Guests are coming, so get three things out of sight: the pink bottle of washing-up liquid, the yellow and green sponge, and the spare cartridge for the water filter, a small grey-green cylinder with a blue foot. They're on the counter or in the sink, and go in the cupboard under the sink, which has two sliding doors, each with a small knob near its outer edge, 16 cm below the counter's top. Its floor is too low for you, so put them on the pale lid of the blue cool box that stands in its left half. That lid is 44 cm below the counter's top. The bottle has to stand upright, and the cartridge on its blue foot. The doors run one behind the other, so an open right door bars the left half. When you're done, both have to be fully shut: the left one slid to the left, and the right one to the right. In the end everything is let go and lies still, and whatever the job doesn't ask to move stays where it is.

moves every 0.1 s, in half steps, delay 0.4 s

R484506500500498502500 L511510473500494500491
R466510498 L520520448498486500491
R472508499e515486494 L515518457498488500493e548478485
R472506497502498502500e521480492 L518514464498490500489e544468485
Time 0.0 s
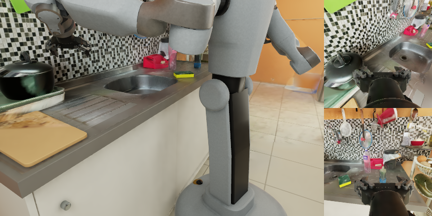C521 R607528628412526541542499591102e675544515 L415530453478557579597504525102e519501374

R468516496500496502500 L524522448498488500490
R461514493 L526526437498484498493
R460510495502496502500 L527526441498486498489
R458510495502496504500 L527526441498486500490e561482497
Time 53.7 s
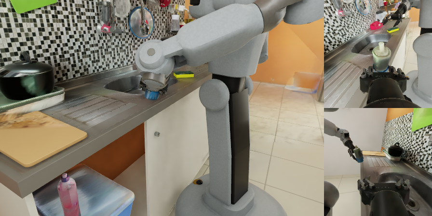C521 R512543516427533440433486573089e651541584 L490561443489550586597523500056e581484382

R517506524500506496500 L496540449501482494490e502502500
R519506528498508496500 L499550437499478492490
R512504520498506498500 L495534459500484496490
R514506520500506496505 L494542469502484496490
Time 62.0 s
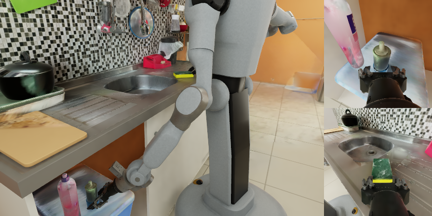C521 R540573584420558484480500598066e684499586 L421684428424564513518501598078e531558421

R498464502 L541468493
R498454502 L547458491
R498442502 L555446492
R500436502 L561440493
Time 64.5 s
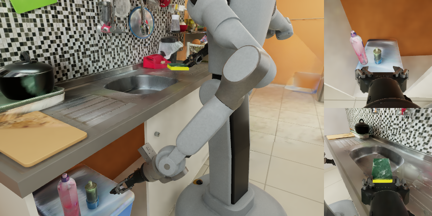C521 R529559568418553477468493595067e680509586 L456648416430562535551509586094e560522385

R476498463502492504490 L531446494498520502505
R471498454504490504490 L539438480496524504500
R480496467502494504490 L523460491496516502500
R482496468502494504490 L523460493496514502500
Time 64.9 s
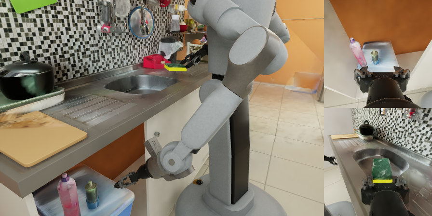C521 R525558561418550473463489592067e676516585 L463639414434562542561511578098e561511380

R476498463504492504490 L529446497498520502500
R471496452501490506490 L536438486496522502500
R482496468500492504490 L521458492496514502500e520468500
R483500470502492504490 L520456498498514502500e526472503
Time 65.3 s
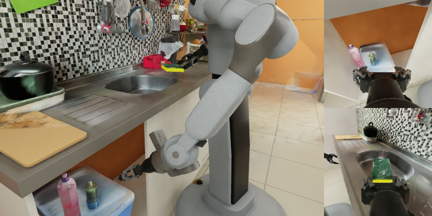C521 R520558555418549471459486590067e671523585 L468629411439562549571514569101e563501377

R476500467504492504490 L524442499498518504500
R471498454502490504490 L527432491496522504500
R481500470502494502490 L521458496496514502500
R481500470502494504490 L516456500498514502500e531482512
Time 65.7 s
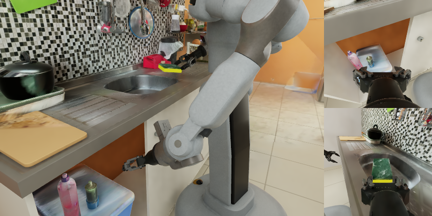C521 R516557548418546467455483588067e666529585 L475619410445563555578516560101e565491375

R476500465504492504490 L522440503498518502500e541480515
R471498456504490504490e459524507 L521428494496520504500
R481500472502494502490 L514454500498514502500
R481500472502494504490 L512454503498514502500e531490514
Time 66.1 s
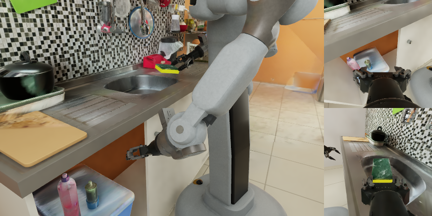C521 R512557541418544463451480585067e660534585 L480608409452564560585518549101e568483375

R476502465504492504490 L517440508498518504500e542492519
R471500454504490504490 L511428505495518505500
R481500472502494502490 L509452505498514502500
R481500472502494504490 L505452509498514502500e528502515
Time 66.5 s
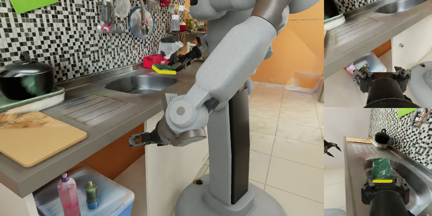C521 R507556534419543460447476582067e654538586 L484597409458564564590520538101e573477377

R478502465504492504490 L509440513496518504500e538508521
R473500453504490504490 L502426514495520507500
R481500470502494502490 L503452512498514504500
R481500470502492502490 L498456516498514504500e519514510
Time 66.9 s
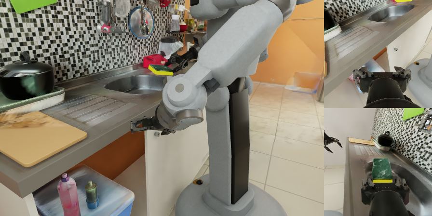C521 R503556528419541457444473579067e647542585 L487586410465565567594522528101e577473380

R476502465504492504490e459510505 L495444528497520506500e523526513
R471500456503490506490 L484430532497522512500
R481502472502494502490 L489456523497514508500
R481500472502494502490 L487466529495514505500e508532503
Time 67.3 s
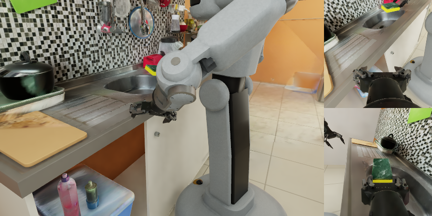C521 R499555521421540454441470575067e641545585 L488575412471566570596525516101e582472382

R478500463504492504490 L477462542495520507500e502550500
R473500455504490504490 L463452554496522514500
R481502470502492502490 L478470534497514510500
R481502472504492502490 L479476538497514508500
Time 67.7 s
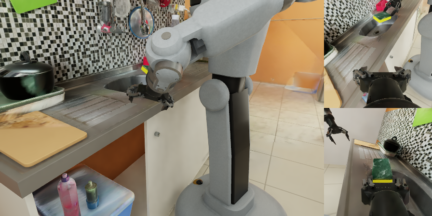C521 R494555514422538451439466571067e633547585 L486565418477566571595530504101e583474383

R476502465505492505490 L472474547495516509500e479530490
R473498455503490506490 L465468560494520513500e472536485
R483500470502494502490 L477478542497514510500
R481502472502494502490 L481474540495514507500
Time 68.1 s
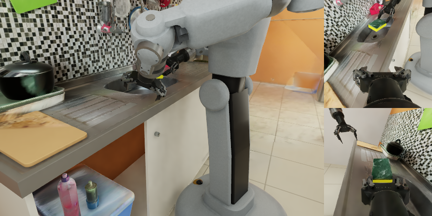C521 R490555507424537447436463567067e626548584 L480557426480566572593537492101e581480382

R476502463504492504490 L479468546493518509500
R471502454504490504490 L477460560493524511500e458512481
R481502470504492502490 L488476537495514507500e473516489
R481500472504492502490 L489474539497514508500
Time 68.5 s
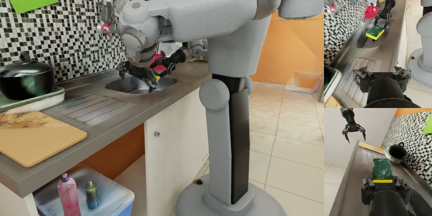C521 R486554501425535444434460563067e619550583 L475552435484567572589542481101e576483379

R476500465504492504490e462508483 L487468545495518507500
R475500459504492504490e460508481 L488462553493522509500
R483504470502494502490 L492474535495514507500
R485502474502494502490 L496488532496510504500e473508493
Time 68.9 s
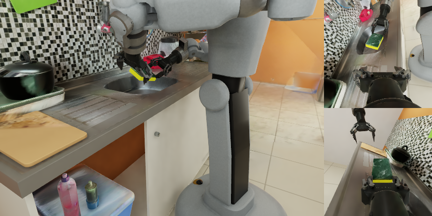C521 R481554494427535441432456558067e611551582 L472546444488569571583547469101e569484376

R485502476504494502490 L496496532496508504500
R487502476504494502490 L494496532498508504500
R490502483 L495496526500506504500
R491502487502496502490 L496498520500506504500
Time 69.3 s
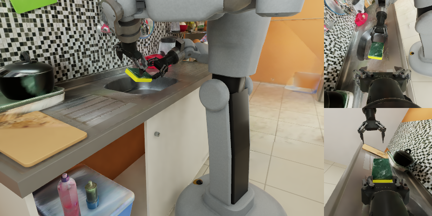C521 R477553488429533438430453555067e605551579 L470541453493571570577549458101e562483373

R493502487 L496498516
R493504489 L497498512498502502500
R495502489e485490510 L497498512
R495502493e484488512 L497498512498504502500
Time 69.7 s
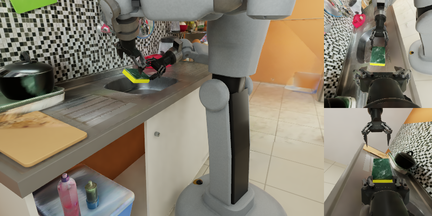C521 R475553484430533436430451552067e601551579 L469540458495572570573550454101e558484372

R495504495502498500490 L497500510
R495506493 L497500508
R497502494 L499500506
R498502496
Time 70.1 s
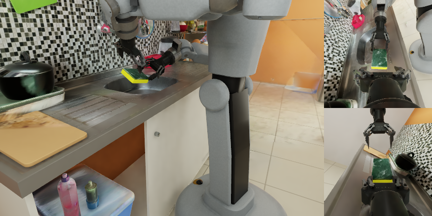C521 R474552482431532436430451551067e599550579 L469540461495572569572550452101e555484372

hold
hold
hold
hold
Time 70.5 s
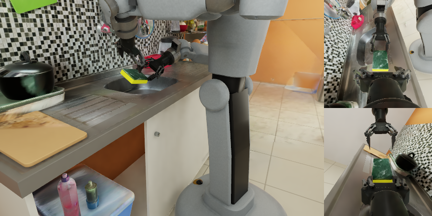C521 R473553482431533436429451551067e597550579 L468540462496572569571550451101e553484371

hold
L498514514500502502500
L497526528
L502534538500502498500
L502534536
L502528530498502500500e476526499
L501522524e482528500
L501516522
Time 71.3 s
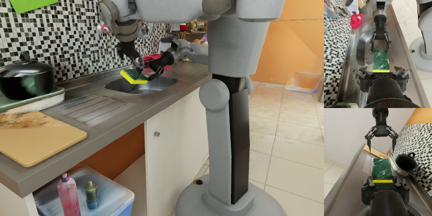C521 R473553481431533435429451551067e597550579 L467544466495573568571550451101e551486371

L502516516
L503512512
L501510510
L499508510
